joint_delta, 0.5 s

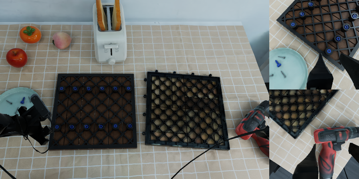R joints -58 101 -67 24 65 -104, 239 -520 107, 27 19 -94, 57 -82 0, 80. L joints 9 86 -39 -45 39 94, 289 238 79, 32 -38 -87, -81 -59 -4, 46. Camera -3 13 863, 47 -9 -88, -7 -100 7

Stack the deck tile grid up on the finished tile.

R822406589411416846467 L499509498493513496501
